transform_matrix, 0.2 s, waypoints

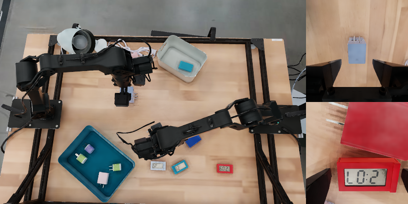R -131 -40 17, 1 0 -100, 46 -89 0, 77. L 80 117 129, 0 0 -100, 100 -1 0, 65. Camera -229 -3 999, 28 1 -96, 2 -100 -1
right matrix: 0.889 0.457 0.005 -0.131 0.457 -0.889 0.003 -0.040 0.006 0.000 -1.000 0.017; gripper: 0.077
left matrix: 0.013 1.000 0.003 0.080 1.000 -0.013 0.000 0.117 0.000 0.003 -1.000 0.129; gripper: 0.065

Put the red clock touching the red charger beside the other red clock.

right matrix: 0.888 0.460 0.003 -0.131 0.460 -0.888 0.002 -0.039 0.004 -0.001 -1.000 0.014; gripper: 0.078
left matrix: 0.015 1.000 0.006 0.080 1.000 -0.016 0.005 0.117 0.005 0.006 -1.000 0.128; gripper: 0.066
